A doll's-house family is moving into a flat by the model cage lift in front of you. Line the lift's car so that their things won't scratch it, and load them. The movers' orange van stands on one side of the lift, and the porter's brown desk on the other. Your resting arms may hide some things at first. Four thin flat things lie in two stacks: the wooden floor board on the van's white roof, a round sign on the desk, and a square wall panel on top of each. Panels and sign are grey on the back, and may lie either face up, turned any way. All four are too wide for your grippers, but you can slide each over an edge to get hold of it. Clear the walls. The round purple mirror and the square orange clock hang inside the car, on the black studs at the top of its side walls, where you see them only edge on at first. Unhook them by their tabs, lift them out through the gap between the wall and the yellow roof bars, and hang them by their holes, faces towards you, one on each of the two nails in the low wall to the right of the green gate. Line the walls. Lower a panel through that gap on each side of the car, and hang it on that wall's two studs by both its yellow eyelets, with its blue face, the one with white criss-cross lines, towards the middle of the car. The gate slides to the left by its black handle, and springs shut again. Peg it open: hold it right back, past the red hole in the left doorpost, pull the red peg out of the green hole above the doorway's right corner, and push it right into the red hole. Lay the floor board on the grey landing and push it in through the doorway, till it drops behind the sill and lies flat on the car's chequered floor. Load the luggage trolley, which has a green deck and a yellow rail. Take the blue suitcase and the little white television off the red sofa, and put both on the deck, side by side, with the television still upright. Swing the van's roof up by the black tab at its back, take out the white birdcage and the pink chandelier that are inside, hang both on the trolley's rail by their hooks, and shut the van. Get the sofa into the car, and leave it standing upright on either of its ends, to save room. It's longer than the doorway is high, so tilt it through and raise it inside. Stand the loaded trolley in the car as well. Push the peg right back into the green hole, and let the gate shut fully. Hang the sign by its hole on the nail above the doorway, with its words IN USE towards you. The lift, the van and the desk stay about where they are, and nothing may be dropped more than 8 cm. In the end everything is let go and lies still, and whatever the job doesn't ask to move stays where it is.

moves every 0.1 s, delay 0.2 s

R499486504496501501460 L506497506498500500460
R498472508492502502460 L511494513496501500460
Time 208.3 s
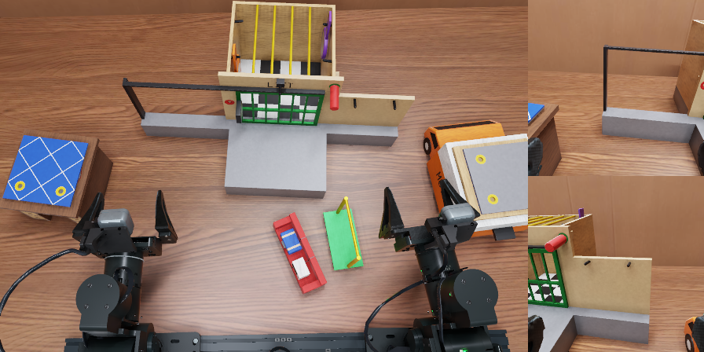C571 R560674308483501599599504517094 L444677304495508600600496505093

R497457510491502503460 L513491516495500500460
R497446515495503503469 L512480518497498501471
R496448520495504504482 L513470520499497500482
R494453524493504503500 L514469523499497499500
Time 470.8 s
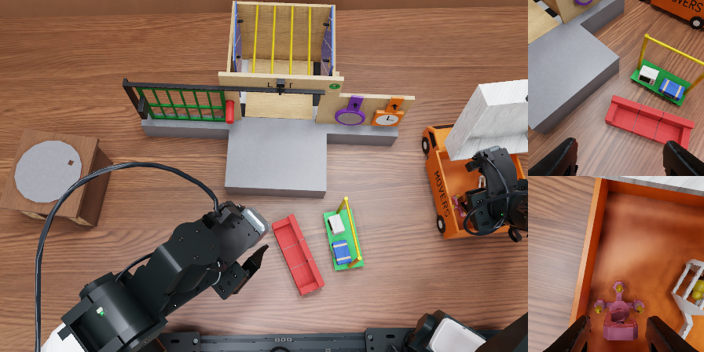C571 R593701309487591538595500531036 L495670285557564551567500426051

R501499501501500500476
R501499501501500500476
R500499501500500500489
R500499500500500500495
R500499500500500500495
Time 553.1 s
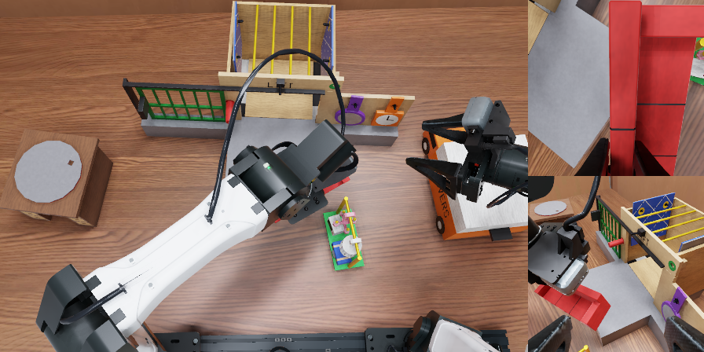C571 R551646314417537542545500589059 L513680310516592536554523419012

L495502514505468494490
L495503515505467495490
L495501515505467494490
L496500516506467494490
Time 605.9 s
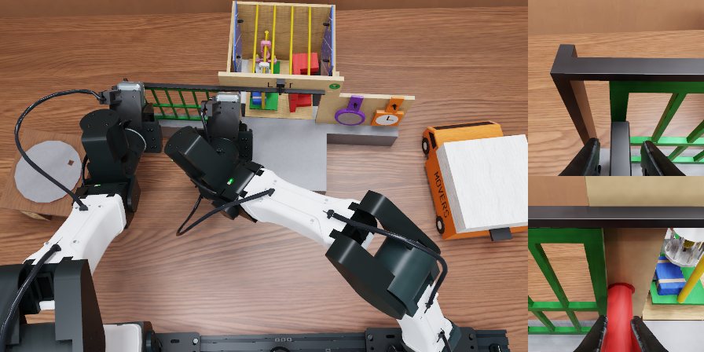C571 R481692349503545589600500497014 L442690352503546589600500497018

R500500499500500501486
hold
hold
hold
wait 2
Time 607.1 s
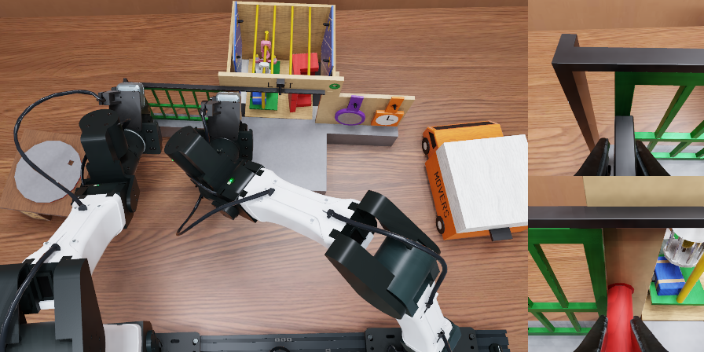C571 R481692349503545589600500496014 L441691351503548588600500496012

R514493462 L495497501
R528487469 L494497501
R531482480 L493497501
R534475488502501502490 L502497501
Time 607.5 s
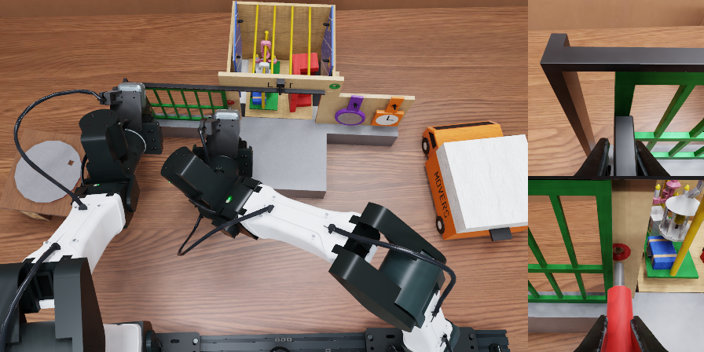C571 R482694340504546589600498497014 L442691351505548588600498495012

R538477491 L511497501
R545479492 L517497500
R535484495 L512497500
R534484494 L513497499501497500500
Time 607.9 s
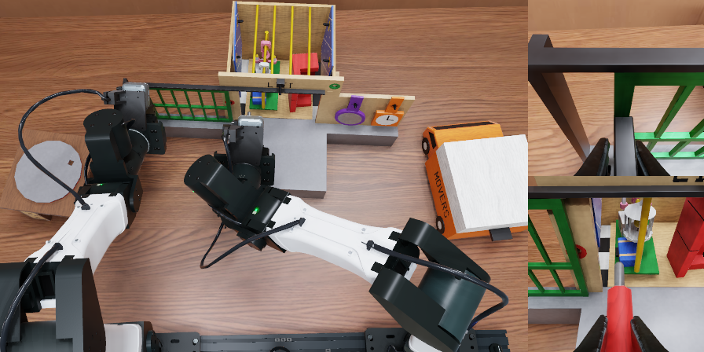C571 R492688337503545589600500496014 L445691351506548588600499494012

R537486492 L515497499501497500500
R544484491 L519496498501497500500
R533485493 L513496499501496500500
R532486493 L513496499501496500500
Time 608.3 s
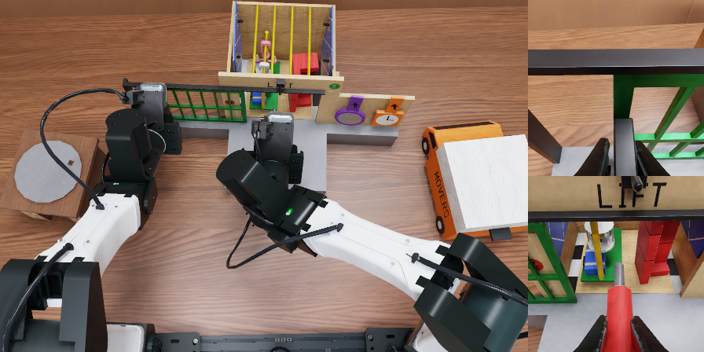C571 R504684336504545589600501496014 L452691351506548587600500493012

R535489492499498498490 L515496499501496500500
R543487491499498498490 L520496499501497500500
R531489492 L513496500501497500500
R529493493499497497490 L519495501501497499500
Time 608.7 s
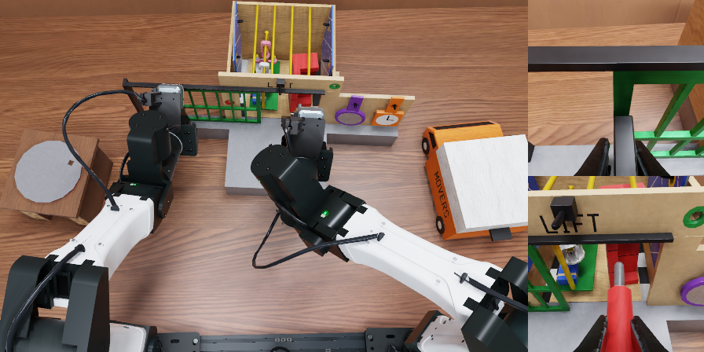C571 R515678336504544590600502495014 L459691350506548587600500494012

R531497494498497496490 L527496501501497499500
R528498501498498496490 L535496501501497500500
R517498505498498497490 L535497500501497499500
R506503504498497497490 L524496501502497499500
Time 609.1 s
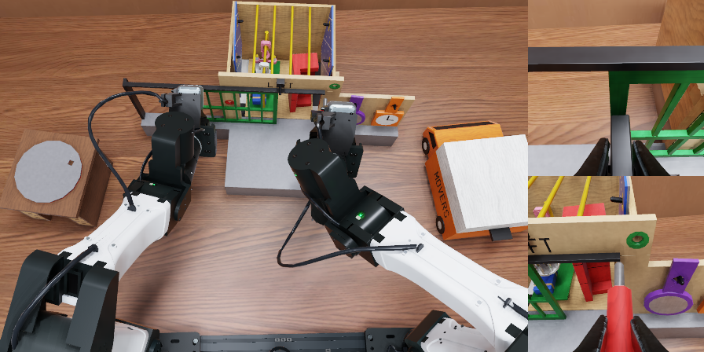C571 R524674336504544590600502495014 L466691350506548587600500494012

R502502506499497498490 L520496501501497499500
R500502508 L518496501501497499500
R501502509 L517496501501497499500
R499499507 L511497501501497499500
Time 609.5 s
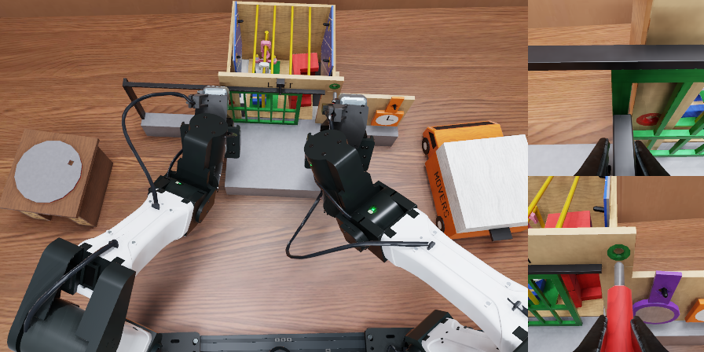C571 R528674339503544590600501496014 L478691350505548587600500494012

R499495504 L508497502501497499500
R498494502 L507497502
R499494501 L507497502
R499494501 L503497501
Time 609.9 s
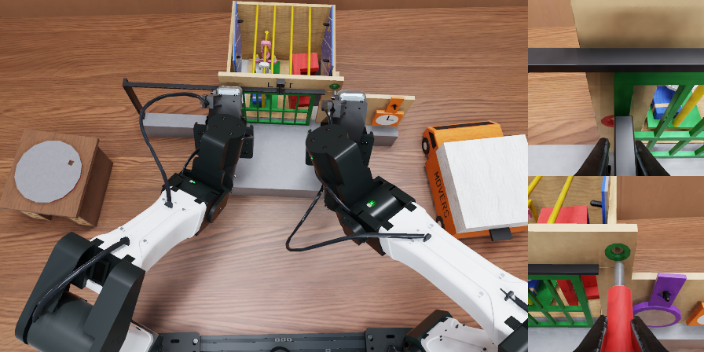C571 R528675340503546589600499497014 L483691349505548587600499494012

R499494501 L503497501
R499494501 L504497501
R499494501 L505497502
R499494501 L505497502
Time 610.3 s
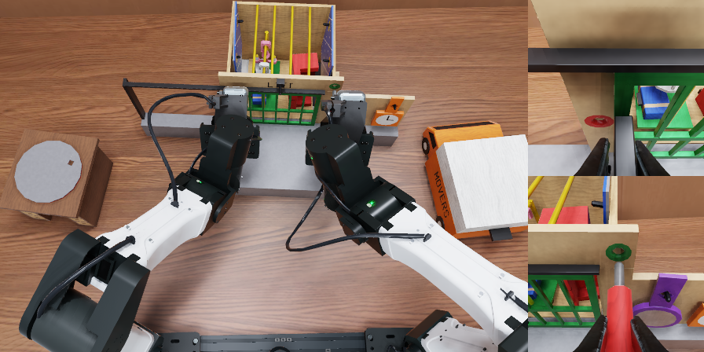C571 R528675340503545589600499497014 L485691349505548587600499494012

R500496501 L502497502
R500497500 L500497501
L500498501
R500498500 L500498501
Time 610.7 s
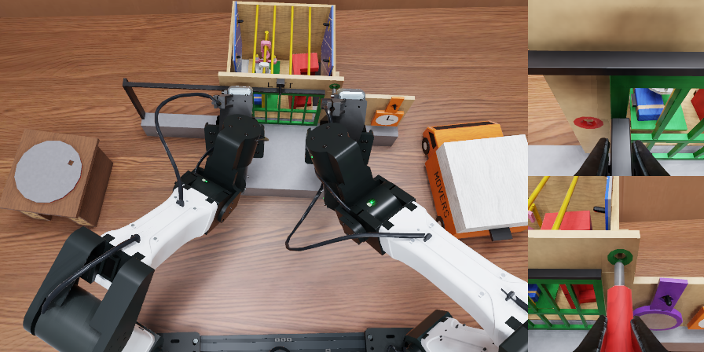C571 R528674341503545589600499497014 L487691350504548588600499496012

L500498501
L500498501
L500498501
L500498501
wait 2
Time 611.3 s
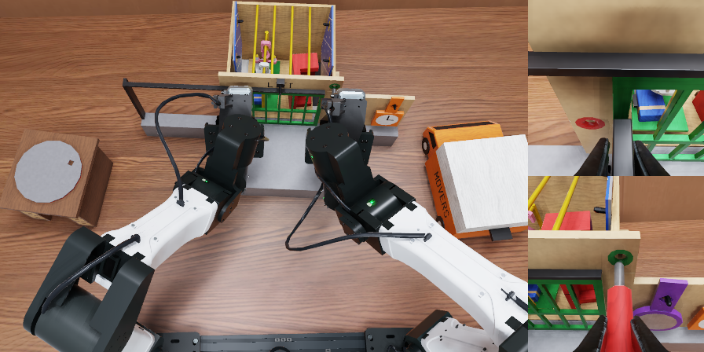C571 R528674341503545589600499497014 L487691350503548588600499496012

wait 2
R501498502
R501498505
R501499504
R500501502
R500502501
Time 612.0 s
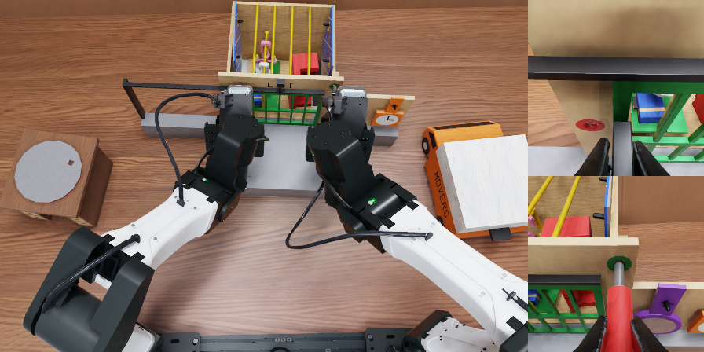C571 R528673341503544590600500497014 L487690350503547588600499497012

R500502501
R500502501
R500502501
R500502501
R500502501
R500502501
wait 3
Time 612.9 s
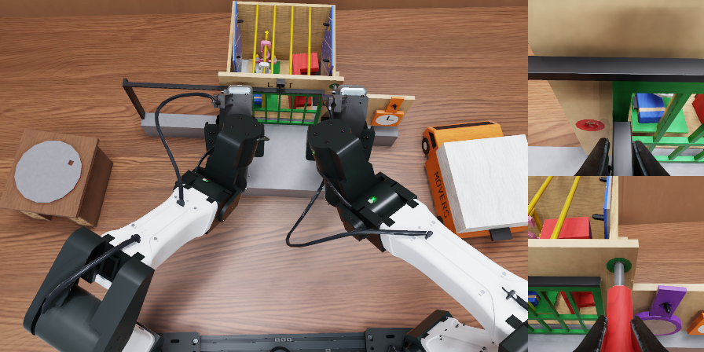C571 R528673342503545590600500497014 L487690350503547588600499497012

hold
R500500503
R500500506
R500500505
R500500506
R500500507
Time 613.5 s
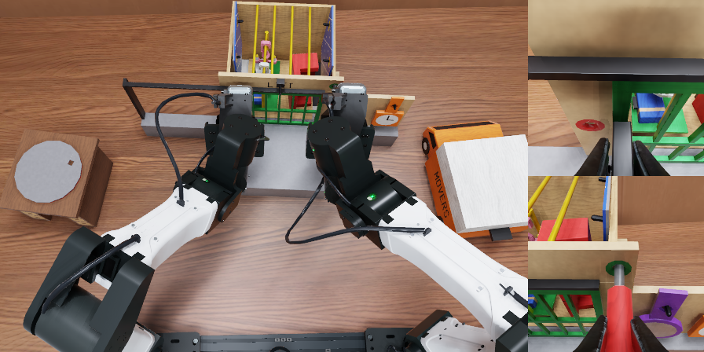C571 R528674343503545589600499497014 L487690350503547588600499497012

R500500505
R500500505
R500499506
R499500505
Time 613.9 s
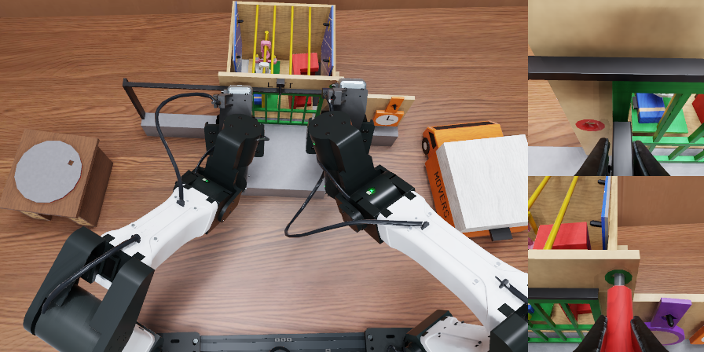C571 R529674345503545589600500497014 L487690350503547588600499497012

R500500506
R500500507
R500500506
R499500503
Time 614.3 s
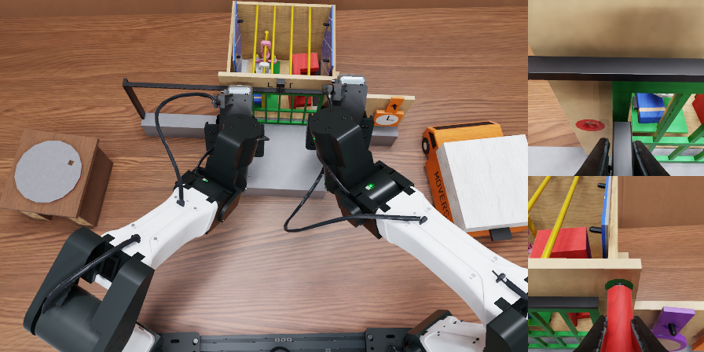C571 R529674347503545589600500497014 L487690350503547588600499497012

R499500502
R499500502
R499500502
R499500502
R499500502
R499500502
R499500502
R499500501500500500524 L500499500500500500523
R499500500500500500524 L500499500500500500523
R500500500500500500518 L500499500500500500511
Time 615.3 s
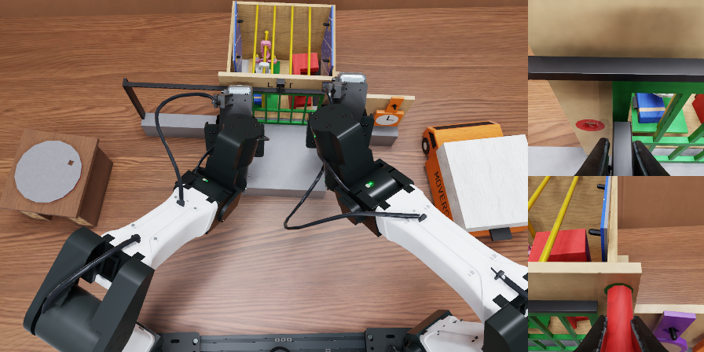C571 R529674347503545589600500497014 L487690350503547588600499497012

hold
R500497491 L499494489
R499493484 L499489479
R500489477 L487484474498501500487
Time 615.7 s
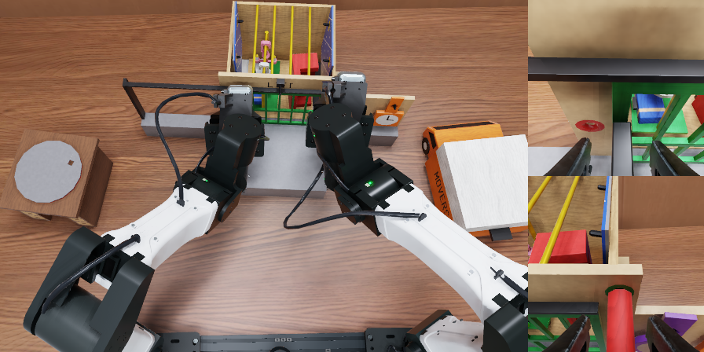C571 R528674348503545589600500497037 L487690350503548588600500497034

R500484472 L472481472496500499487
R501489478 L460488477493500499493
R503497486 L455495482491501499500
R504505490 L455500485490503499500
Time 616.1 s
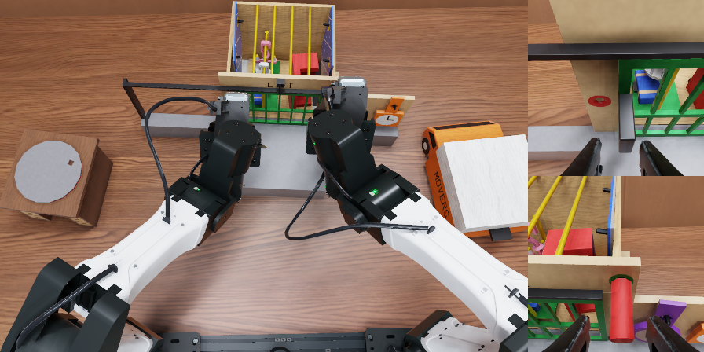C571 R528671344502545589600498498037 L486687343504551586600501495022

R504507491 L470502487492505499500
R503507491 L472501487492507499500
R503507491 L469501485491507500500
R503507491 L462496486491507500500
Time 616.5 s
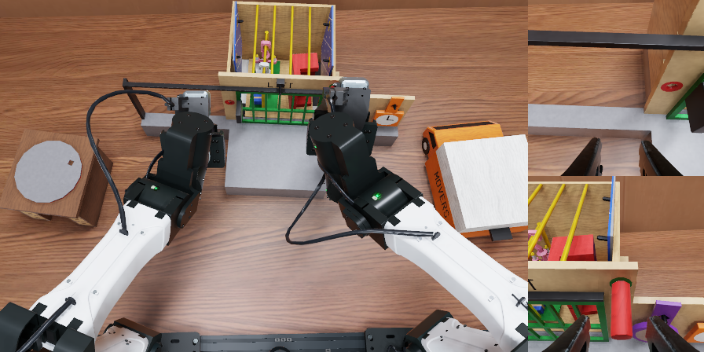C571 R528668342502543590600500498037 L469685339502561579600499498022

R503507491 L474490492495507499500
R503507491 L476485495497508498500
R503506492 L473485493495508499500
R503504495 L465486491494508499500
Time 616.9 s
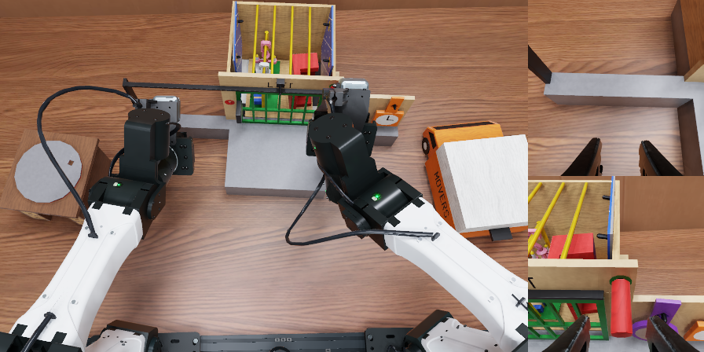C571 R528669342503544590600500497037 L457687335502572569600499497022

R502502497 L475485495498508499500
R501502498 L475486496498508499500
R501501498 L472490494495509499500
R501502498 L464492494493508500500
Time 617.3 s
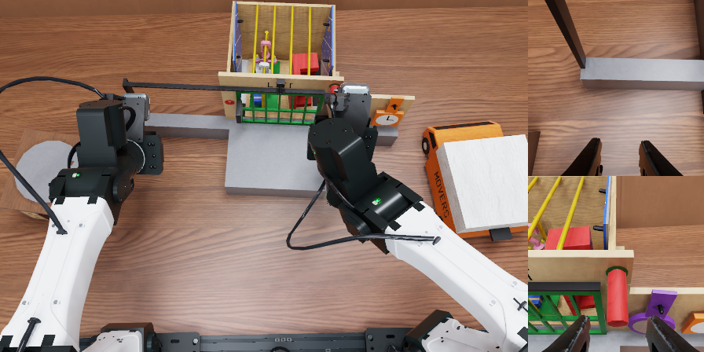C571 R529670340503544590600500497037 L445686332505579561600497496022

R501502498 L474496497496508500500
R500501498 L474497497496509500500
R500501498 L470497494494508499500
L462497495493508499500
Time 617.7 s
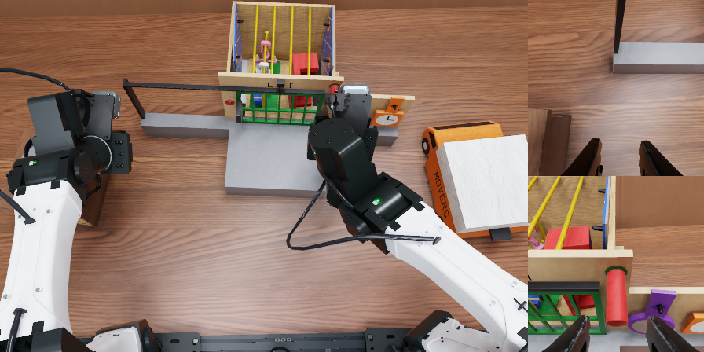C571 R529670340503544590600500496037 L435684330506584554600496495021

L472497498496508499500
L472497498497508499500
L469498495495508499500
L461498495494507499500
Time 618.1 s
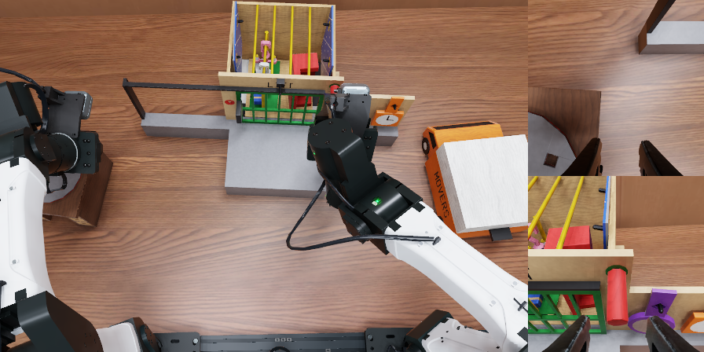C571 R529670340503544590600500496037 L422684327509589544600494492021

L470499497497507500500
L470499497497507500500
L468498495495507499500
L459499495494506499500
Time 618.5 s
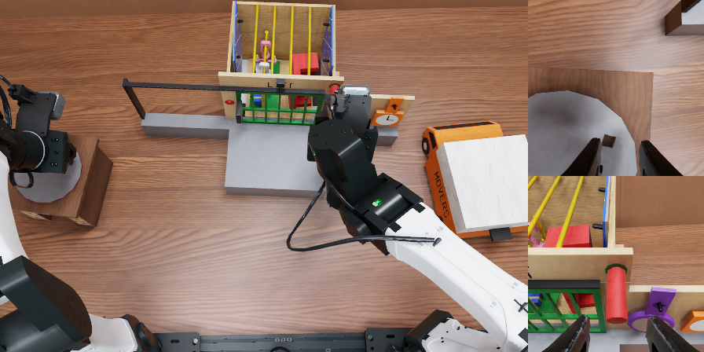C571 R529670340503544590600499496037 L411684325511593535599492490021

L468500497496506500500
L470500496496506500500
L471500495495506500500
L469501495496505500500
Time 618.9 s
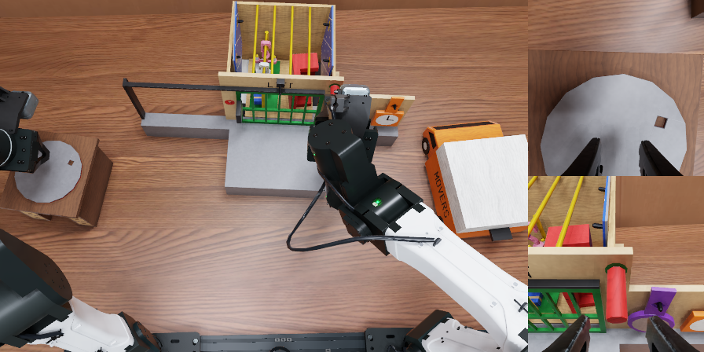C571 R529670340503544590600499496037 L399684324513595527599489488021

L472503494496504501500
L481502495498504501500
L486505496499503500500
L489507496499503500500
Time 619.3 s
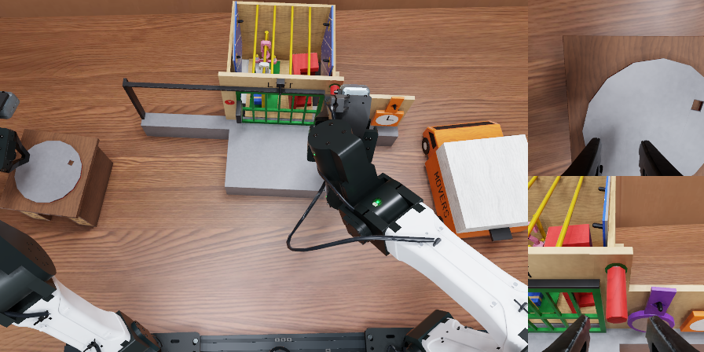C571 R529670340503544590600499496037 L391683323514597521598488486021

L490509496498502499500
L492508496
L494508497
L496509496
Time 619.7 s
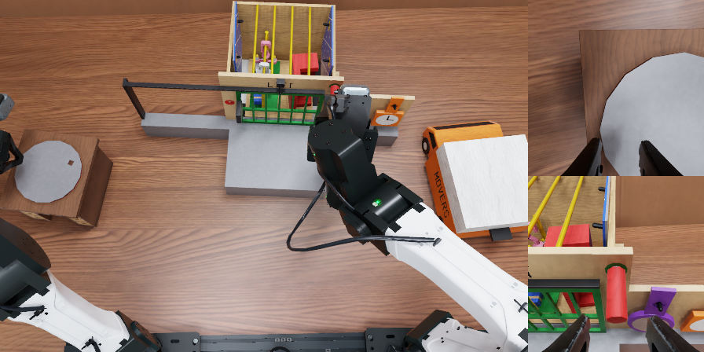C571 R529670340503544590600499496037 L388685323514597519598489484021

L497511496
L498513496
L499513494
L500512494
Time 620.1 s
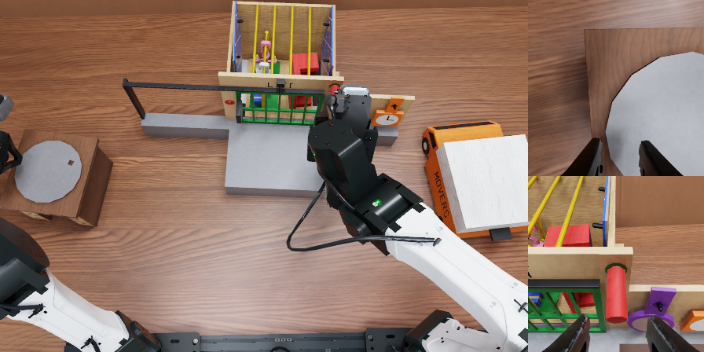C571 R529670340503544590600499496037 L387686323514597519598489484021

L500510494
L500509494
L500509494
L500509494
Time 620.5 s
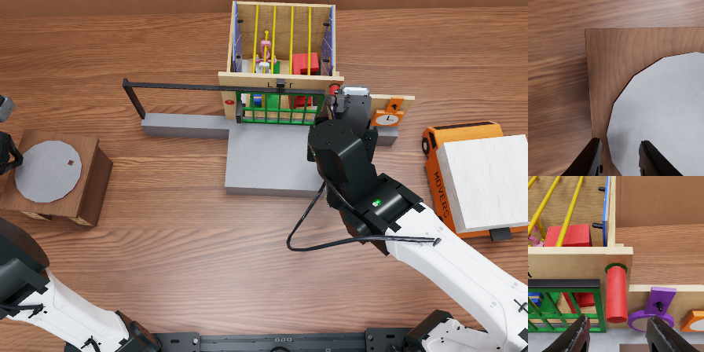C571 R529670340503544590600499496037 L387687323514597519598489484021

L500509494
L500507496
L500504498
L501503499
L501503499
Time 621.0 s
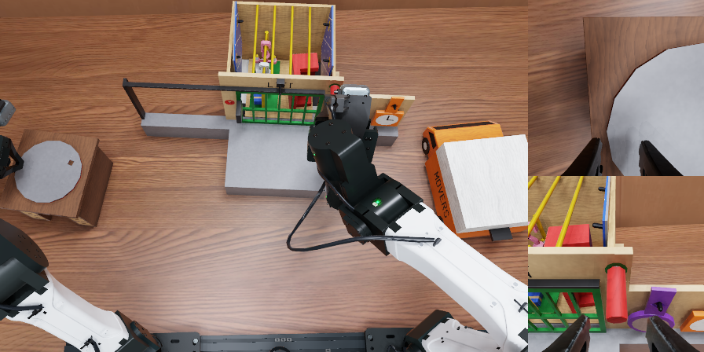C571 R529670340503544590600499496037 L387688322515597518598488484021

L501503499
L501503499
L501503499
L501503499
L501503499
L501503499
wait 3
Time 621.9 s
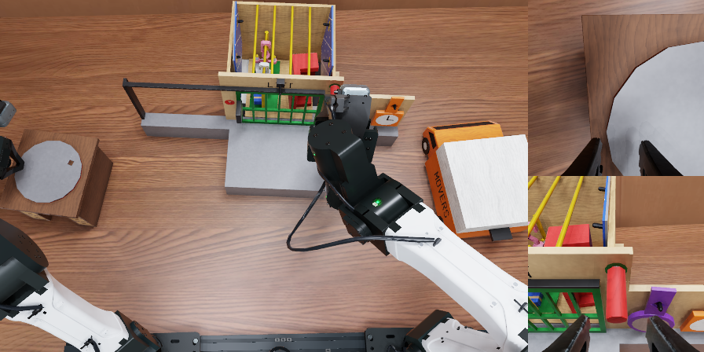C571 R529670340503544590600499496037 L387689321515597518598488484021

hold
hold
hold
hold
hold
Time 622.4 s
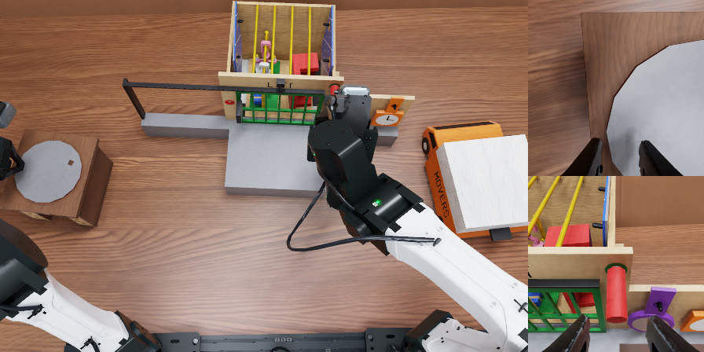C571 R529670340503544590600499496037 L387689321515597518598488484021

hold
L499504500
L498509500
L497512499
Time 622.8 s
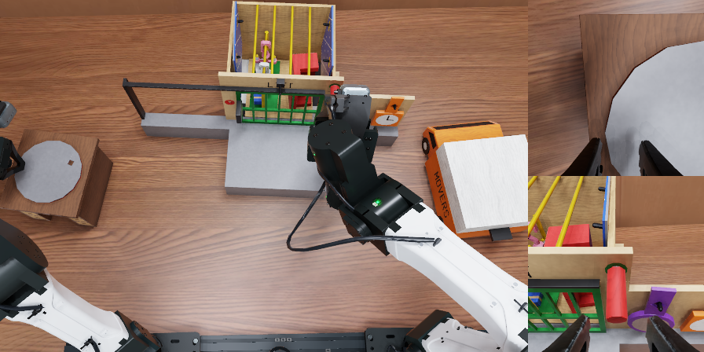C571 R529670340503544590600499496037 L387689321516597518598487483021

L497513498
L498509499
L500506499
L507504498
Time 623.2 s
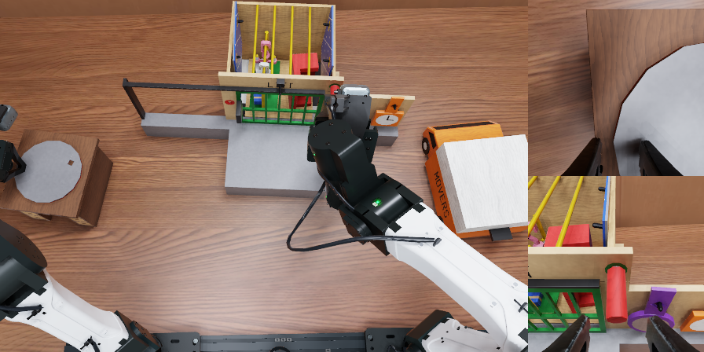C571 R529670340503544590600499496037 L386692321515597519598488484021

L513504497
L520504496
L524504494497500499500
L528505494496500498500
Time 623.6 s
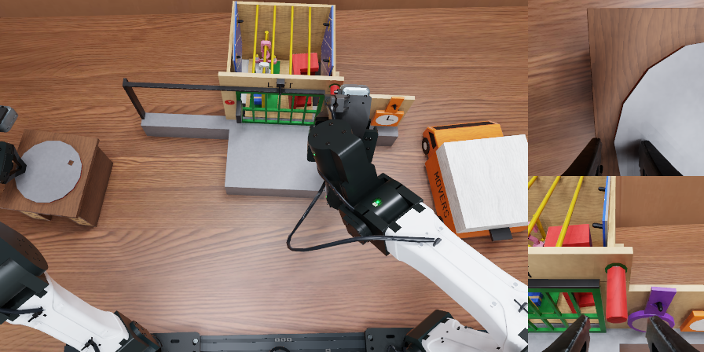C571 R529670340503544590600499496037 L386692321514597521598490484021

L529505495496500498500
L528505494496500498500
L527505494496499498500
L524505495496499498500
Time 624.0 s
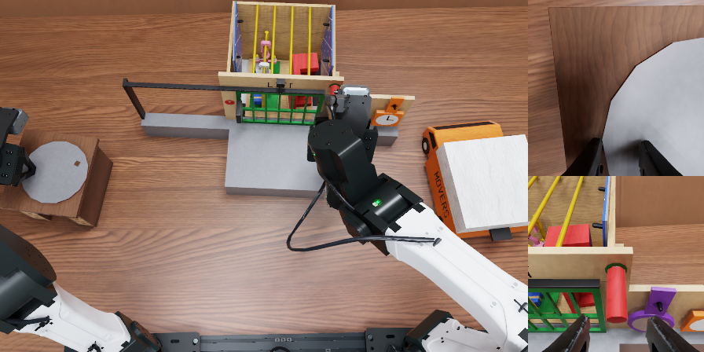C571 R529670340503544590600499496037 L391692320514597522598490483021

L519504496496499498500
L517504496496499498500
L517504496496500498500
L520504495496500498500
